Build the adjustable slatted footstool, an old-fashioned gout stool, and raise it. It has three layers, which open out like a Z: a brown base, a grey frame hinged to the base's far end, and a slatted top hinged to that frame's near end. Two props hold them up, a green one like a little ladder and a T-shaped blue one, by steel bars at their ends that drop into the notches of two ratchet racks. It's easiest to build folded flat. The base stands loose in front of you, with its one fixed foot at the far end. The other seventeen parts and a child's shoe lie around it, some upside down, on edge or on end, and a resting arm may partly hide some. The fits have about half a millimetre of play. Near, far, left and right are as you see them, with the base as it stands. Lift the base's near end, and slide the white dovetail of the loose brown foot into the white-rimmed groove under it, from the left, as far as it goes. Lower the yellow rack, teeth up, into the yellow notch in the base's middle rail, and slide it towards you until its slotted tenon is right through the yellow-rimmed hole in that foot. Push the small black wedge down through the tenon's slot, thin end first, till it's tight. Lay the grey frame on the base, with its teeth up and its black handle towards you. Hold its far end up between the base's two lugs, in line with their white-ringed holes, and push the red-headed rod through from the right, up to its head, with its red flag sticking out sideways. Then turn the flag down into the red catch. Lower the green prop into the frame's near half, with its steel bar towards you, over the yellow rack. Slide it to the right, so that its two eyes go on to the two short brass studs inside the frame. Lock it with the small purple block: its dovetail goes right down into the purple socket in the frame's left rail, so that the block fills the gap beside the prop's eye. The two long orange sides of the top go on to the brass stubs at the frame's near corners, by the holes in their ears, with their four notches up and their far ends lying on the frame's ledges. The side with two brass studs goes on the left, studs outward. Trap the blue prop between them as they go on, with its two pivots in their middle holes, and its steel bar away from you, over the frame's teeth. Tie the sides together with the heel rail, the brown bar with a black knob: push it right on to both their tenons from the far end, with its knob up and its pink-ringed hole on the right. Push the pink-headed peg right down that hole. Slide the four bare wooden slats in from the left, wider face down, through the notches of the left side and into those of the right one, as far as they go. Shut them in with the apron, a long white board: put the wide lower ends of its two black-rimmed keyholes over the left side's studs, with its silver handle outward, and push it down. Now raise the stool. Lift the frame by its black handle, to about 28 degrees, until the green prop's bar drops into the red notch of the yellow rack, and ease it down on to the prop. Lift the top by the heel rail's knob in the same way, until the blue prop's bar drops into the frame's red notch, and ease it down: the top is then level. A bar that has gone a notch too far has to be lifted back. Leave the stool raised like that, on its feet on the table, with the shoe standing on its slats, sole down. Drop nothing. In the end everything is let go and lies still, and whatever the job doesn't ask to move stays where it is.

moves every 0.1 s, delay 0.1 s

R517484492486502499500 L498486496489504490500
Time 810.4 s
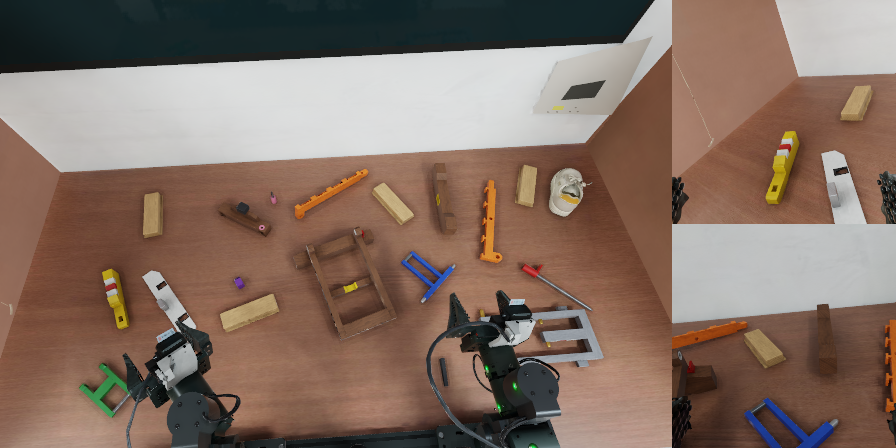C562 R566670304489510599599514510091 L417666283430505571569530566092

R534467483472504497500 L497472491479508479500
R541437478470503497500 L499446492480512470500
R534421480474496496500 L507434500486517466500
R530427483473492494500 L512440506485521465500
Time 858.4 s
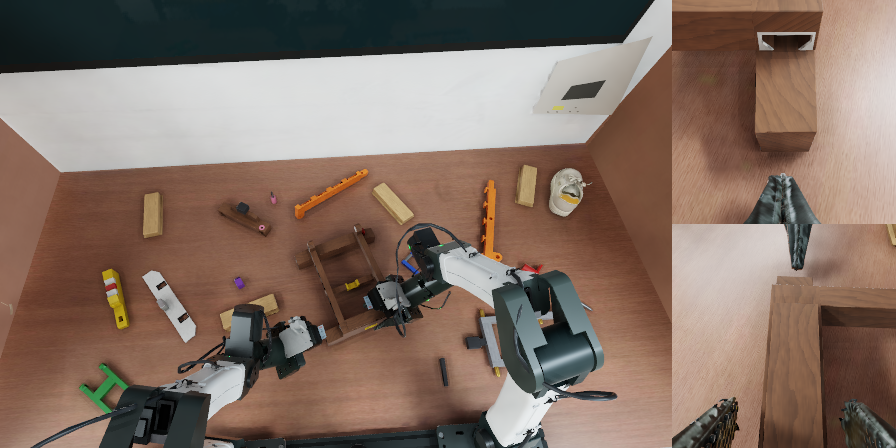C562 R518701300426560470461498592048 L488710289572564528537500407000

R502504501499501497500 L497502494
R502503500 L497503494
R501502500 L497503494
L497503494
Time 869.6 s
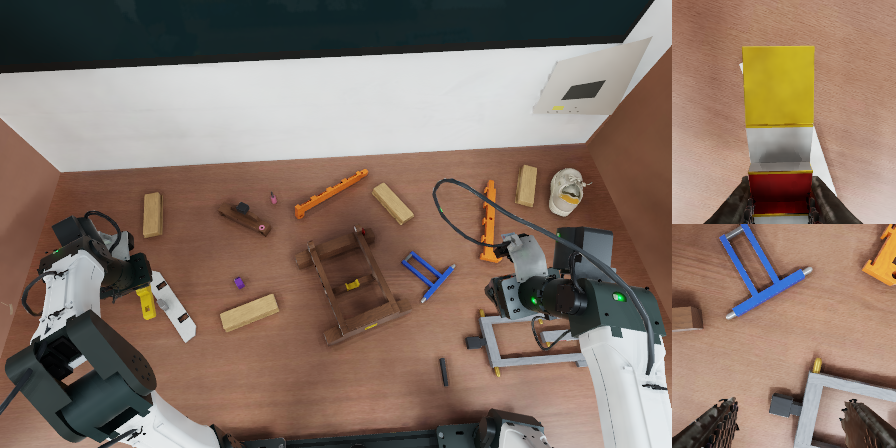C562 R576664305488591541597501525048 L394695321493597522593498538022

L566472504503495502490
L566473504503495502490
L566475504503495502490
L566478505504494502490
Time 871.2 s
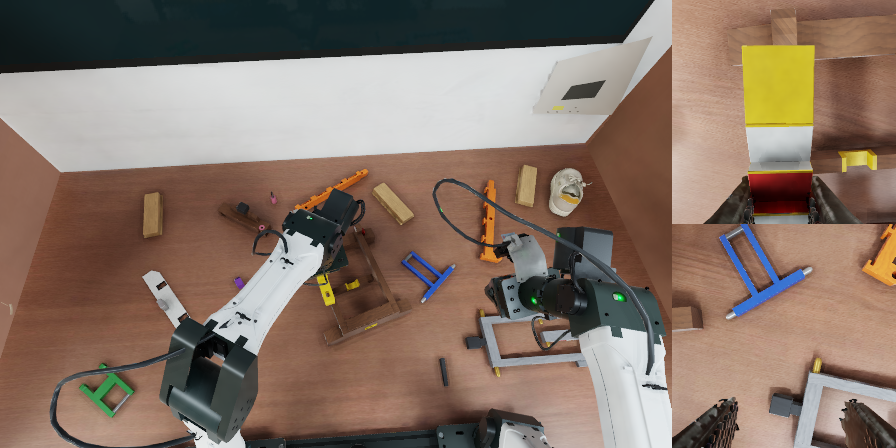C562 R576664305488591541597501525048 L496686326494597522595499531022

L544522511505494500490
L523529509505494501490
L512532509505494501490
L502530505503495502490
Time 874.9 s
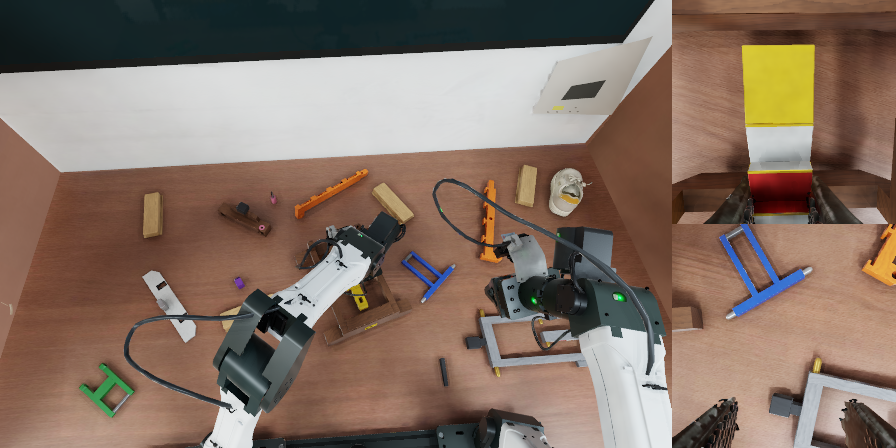C562 R576664305488591541597501525048 L507703328491596525593499537022

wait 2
L500503499499500500490
L500506498
L501509498498500501490
L501511497497500501490
L501512497497500501490
L501515497496500501490
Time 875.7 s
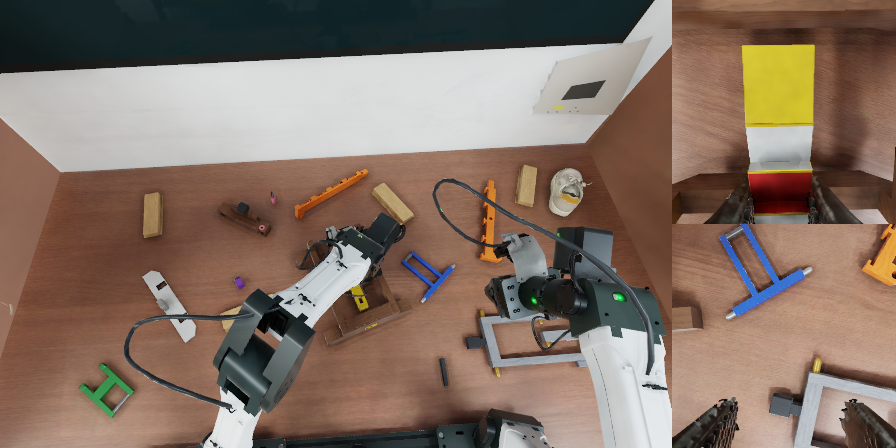C562 R576664305488591541597501525048 L507703328492596525593499537022

L501516496496500501490
L501515497496500501490
L501512497497500501490
L501510498
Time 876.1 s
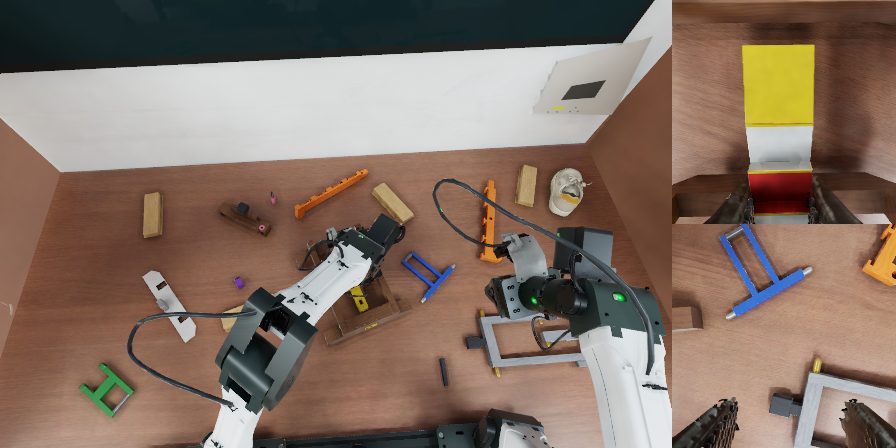C562 R576664305488591541597501525048 L507705327491597524593500537022

L501510498
L501510498
L501510498
L501508498
L500504499
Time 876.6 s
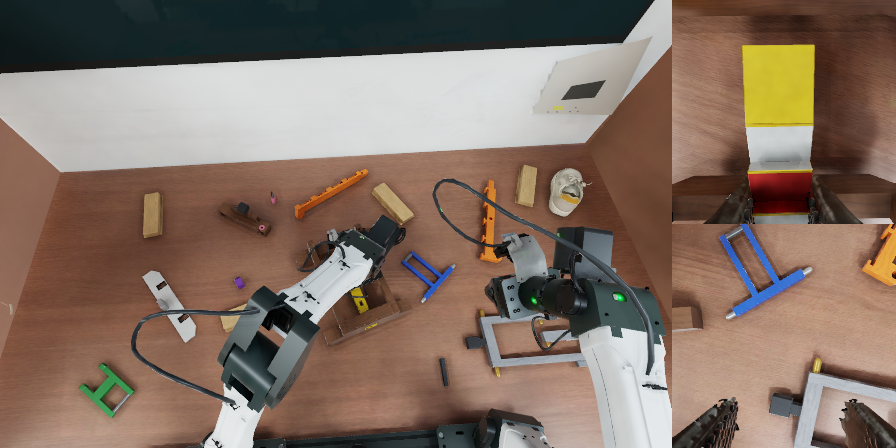C562 R576664305488591541597501525048 L508707327491597522593501537022

hold
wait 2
L501499498
L502499495
L503499492
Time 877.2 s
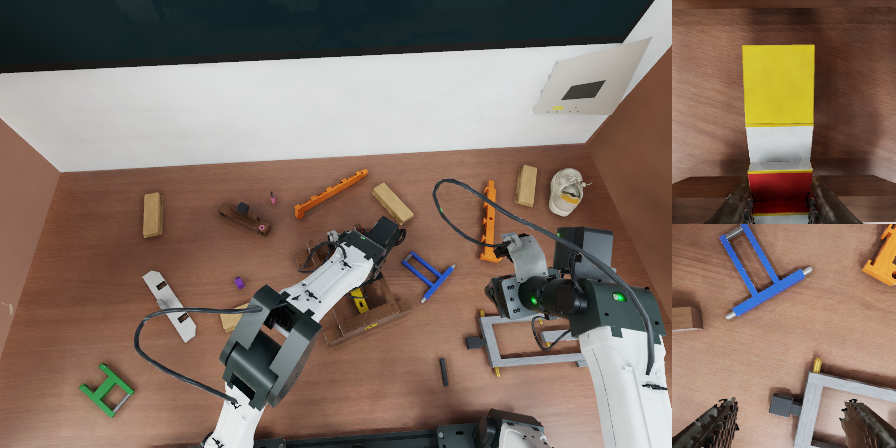C562 R576664305488591541597501525048 L508708326491597522593501537022

L503499490499500499490
L502499491
L503499489
L504499486
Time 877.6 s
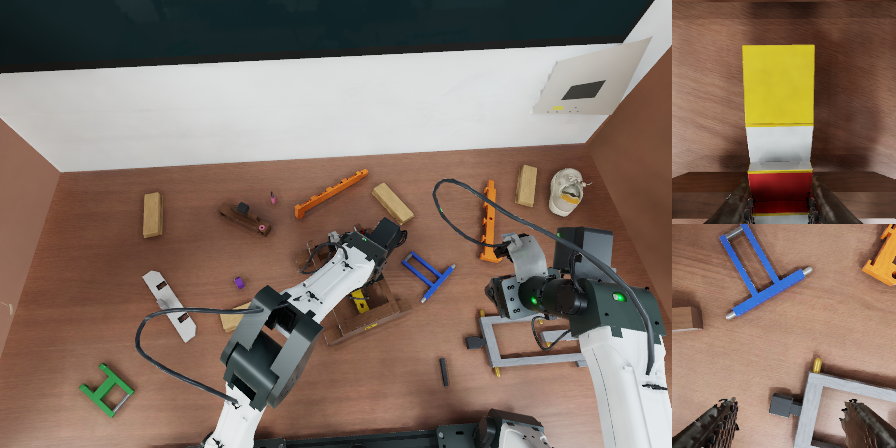C562 R576664305488591541597501525048 L508708326490597522593501538022

L504499486
L504499484
L505499483498502498490
L505499483498502498490
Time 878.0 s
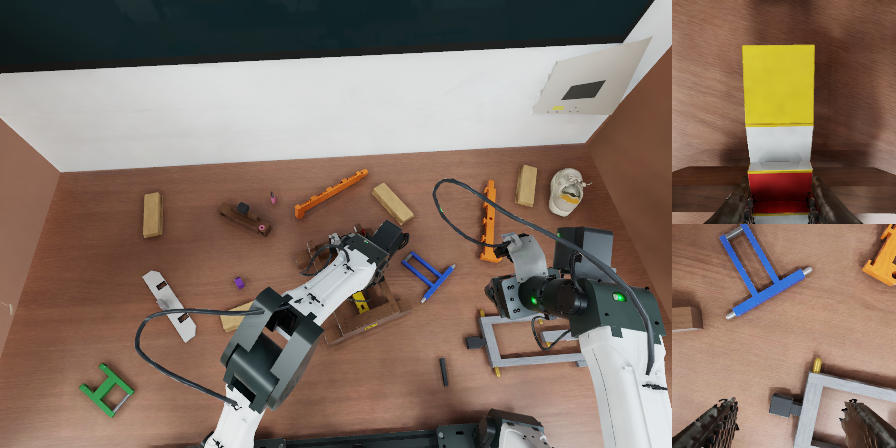C562 R576664305488591541597501525048 L508708325489597523592501538022

L504499486498502498490
L503499488498501498490
L503499488498501497490
L503499488498501498490
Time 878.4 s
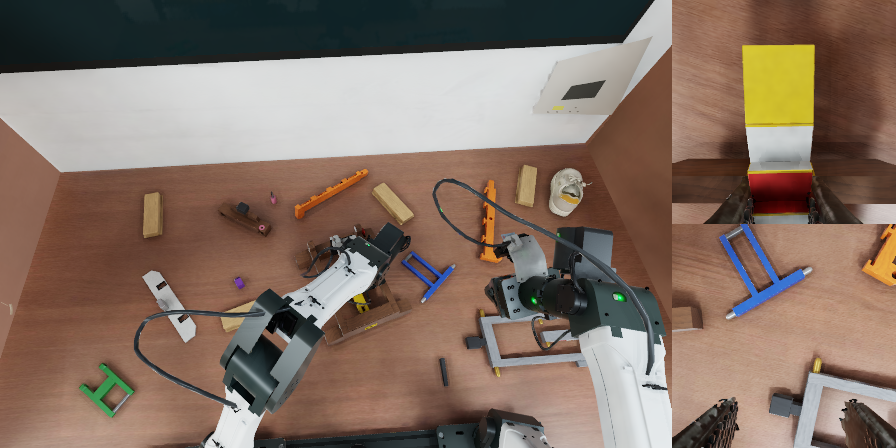C562 R576664305488591541597501525048 L509708324489597523593501538022

L503499488498501498490
L503499489497501498490
L504499490497501498490
L504500490497501498490
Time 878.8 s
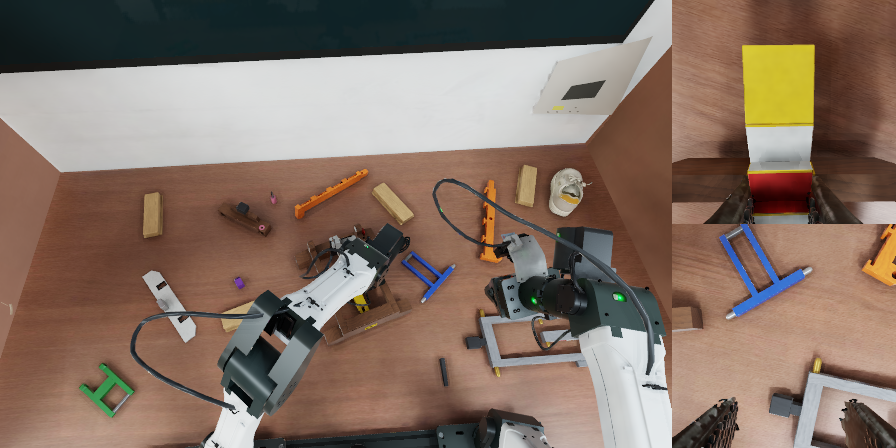C562 R576664305488591541597501525048 L509707324490597524593500538022

L503500491497501498490
L503500491497501498490
L503500492497501498490
L501499497
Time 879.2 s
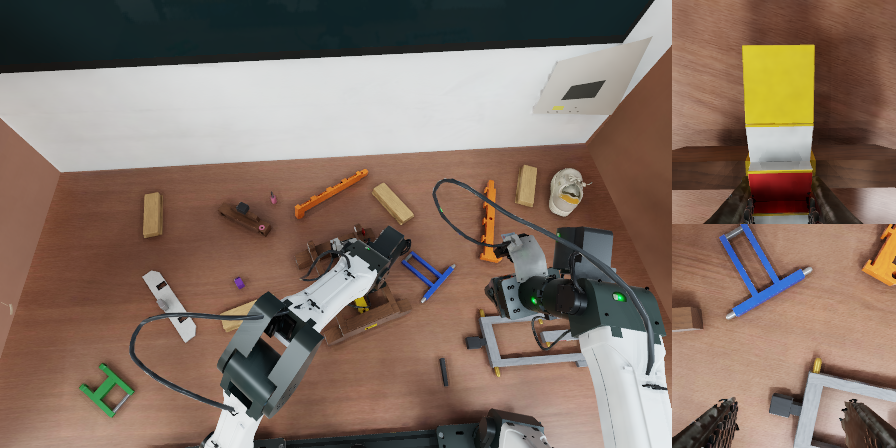C562 R576664305488591541597501525048 L509708322491597523593500537022

L501499498
L501499498
L504499492
L506499486
L508499482
L507499485
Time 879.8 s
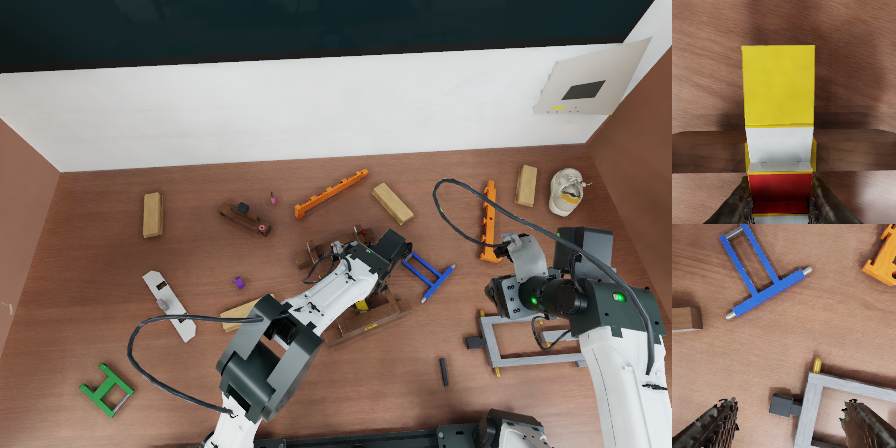C562 R576664305488591541597501525048 L511708318492598521593500537022

L505499490
L502498497
L502499498
L502499498503500501490
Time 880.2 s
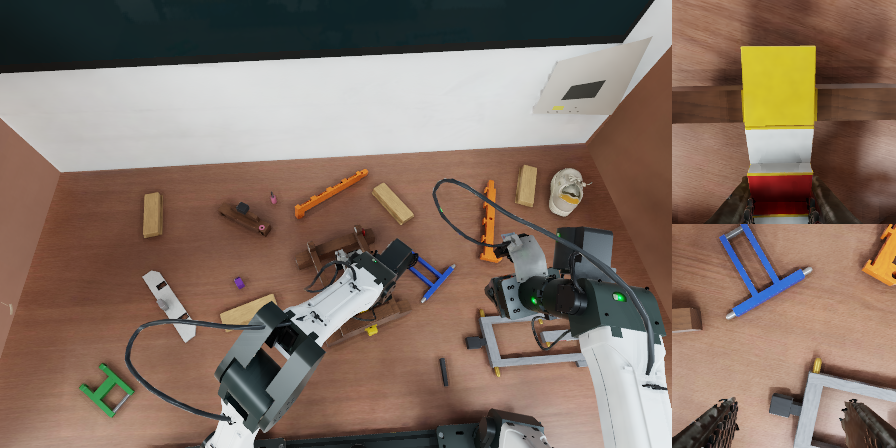C562 R576664305488591541597501525048 L512708314493598519593500537022

L503499496504500501490
L503498497504500501490
L501498500504499502490
L501498501504500502490
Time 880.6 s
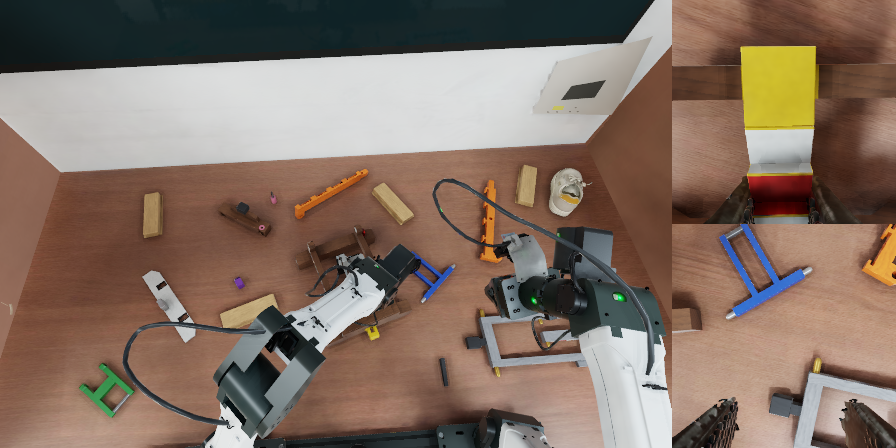C562 R576664305488591541597501525048 L513708312493598520593499537022

L501498502504500502490
L501499502503500501490
L501499502503500501490
L501499502503500501490
L501499502503500501490
L501499501503500502490
L501499501503500502490
L501499501503500501516
L501499501502500501516
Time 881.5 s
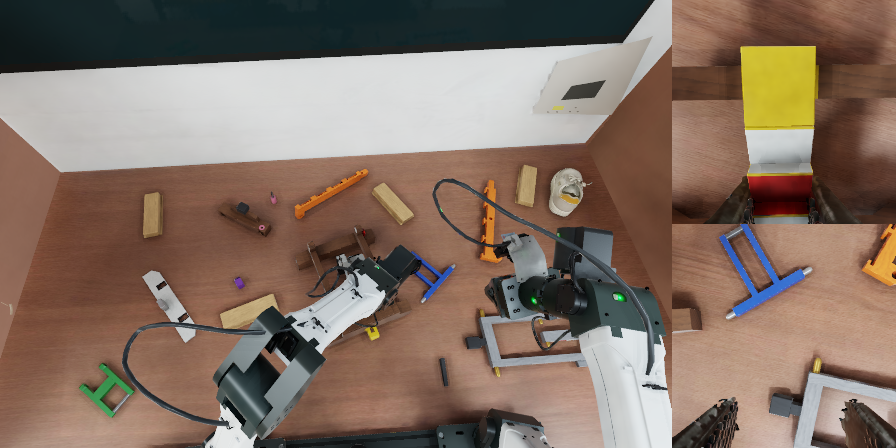C562 R576664305488591541597501525048 L513708312493598520593499537024

L501499502502500501513
L498499506503499502500
L498499506503499502500
L498499506
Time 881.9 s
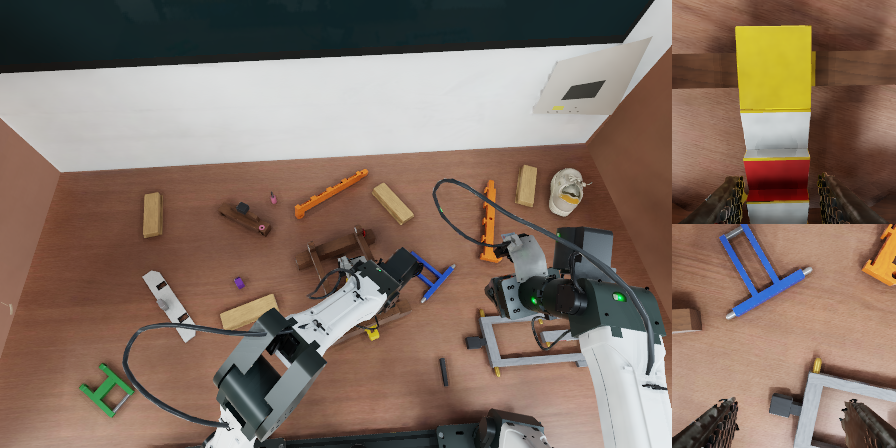C562 R576664305488591541597501525048 L514708311493598520593499536037

L499499505
L499499505
L499499505
L499499504
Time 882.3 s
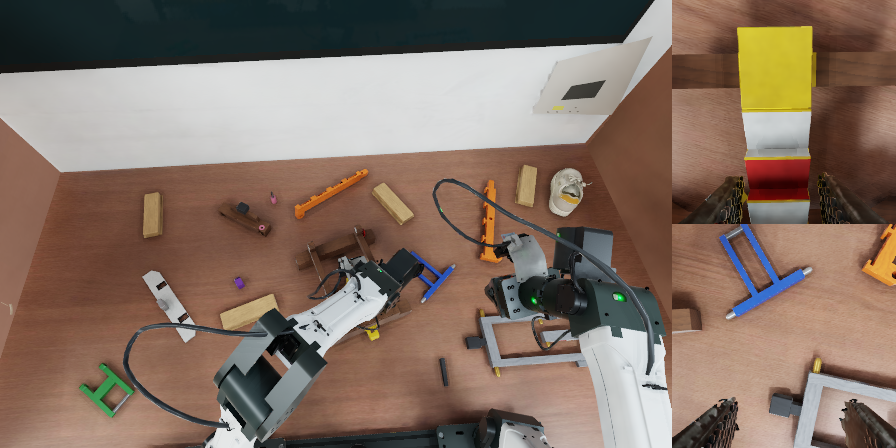C562 R576664305488591541597501525048 L514708311492597521593500536037

L500499504
L500499504
L500499504
L500500504
L500500503
L500501503
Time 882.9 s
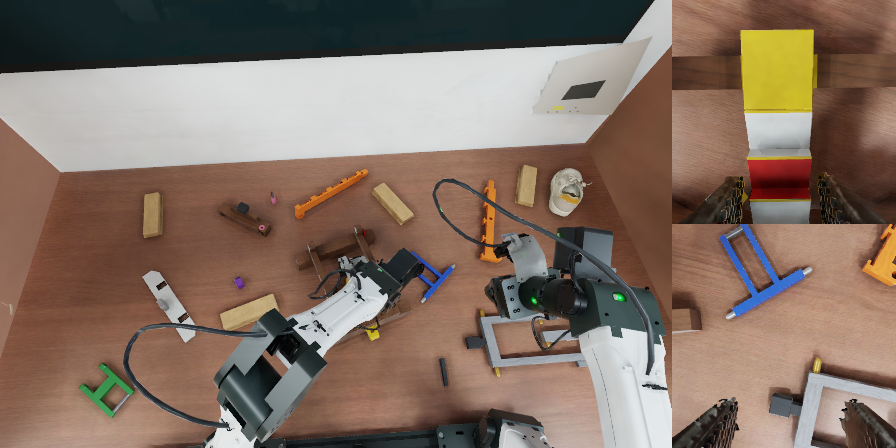C562 R576664305488591541597501525048 L514707311492597521593500536037

L500501502
L499502501
L499502501
L499502500
L499502500
L499502500
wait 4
R491517490487503498486 L500487498500501499500
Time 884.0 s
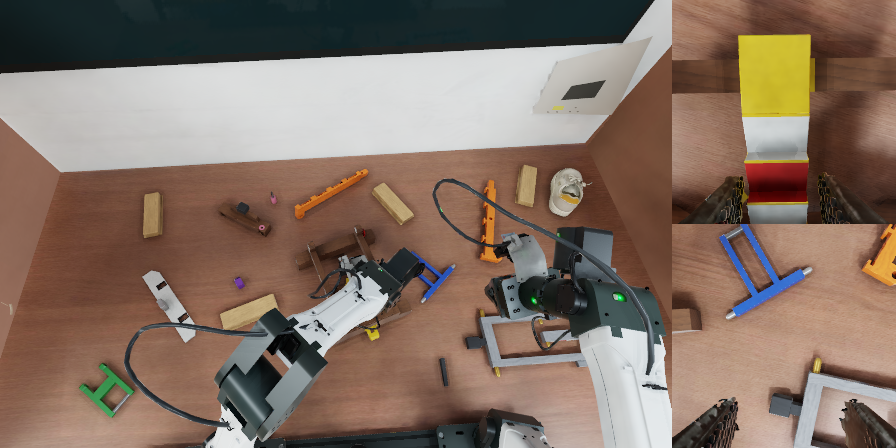C562 R576664305488591541597501525048 L514707311492597522593500536037

R481534479475505497486 L500474497501501498500
R475548471466508496493 L501461496503501496500
R477551470464512494500 L504448498505501494500
R478552467463514493500 L489444498507504493500
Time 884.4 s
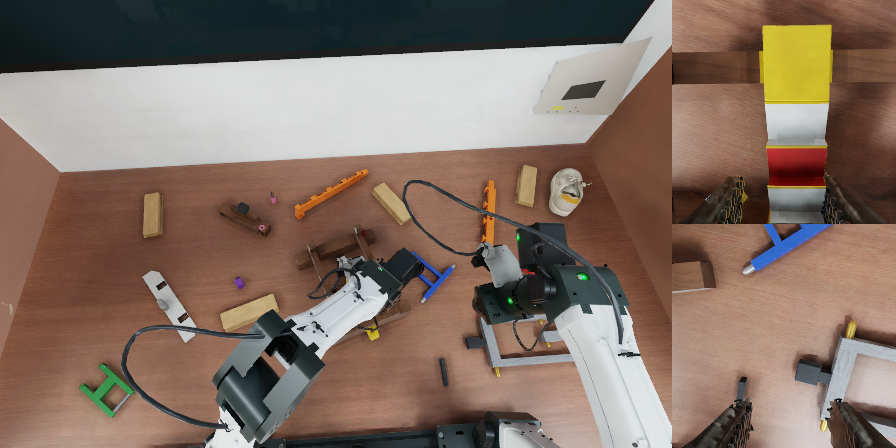C562 R568676297491599510597506523035 L512703310490597520593502536037

R478551466463514492500 L473448495508507494500
R477549466464514493500 L451457488506511498500
R477547466465513493500 L436466488505513501500
R483545471475510495500 L432470488505515502500
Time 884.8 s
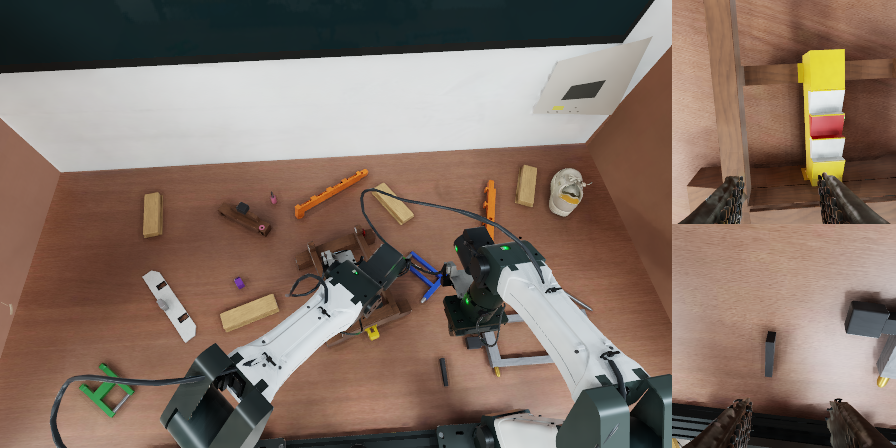C562 R561693287499596471599504511035 L500689307495596528595496531037

R488544475485508497500 L433470486505517502500
R492528484493505499500 L435471486505518502500
R494512488495503500500 L436472484505519502500
R495503493497502501500 L436475481504520503500
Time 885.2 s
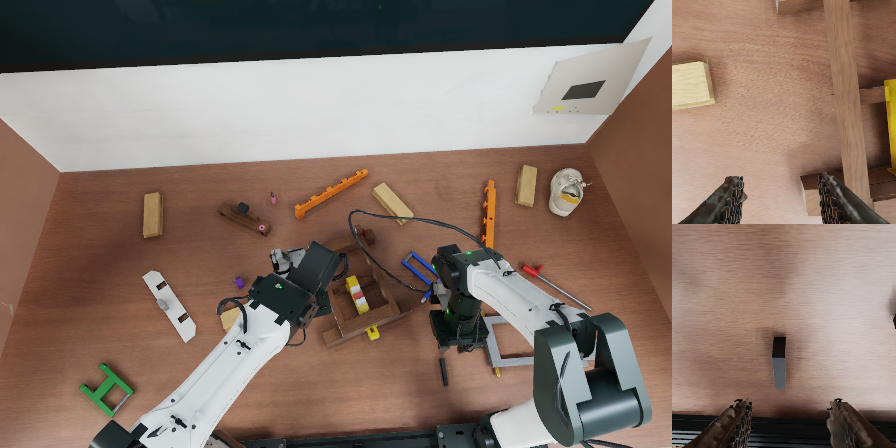C562 R559703282501592461600501506035 L476679304496594535598496522037

R495503495 L437476480503521503500
R495502495 L439477481503523503500
R495502495 L442478481503524503500
R496502496 L445479480503525503500
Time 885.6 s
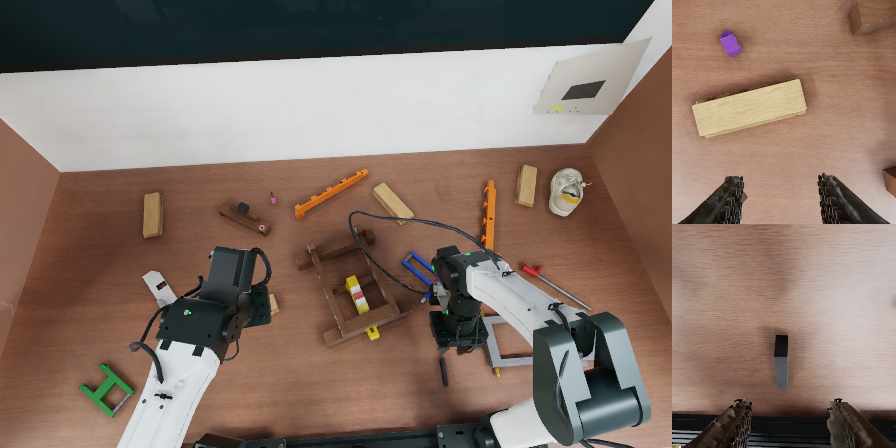C562 R559704282500592460600502505035 L451670299496592539599499513037

R498502497 L447477482504526502500
R499501499 L471480491505524501500
L495483500507521500500
L510489501505516499500
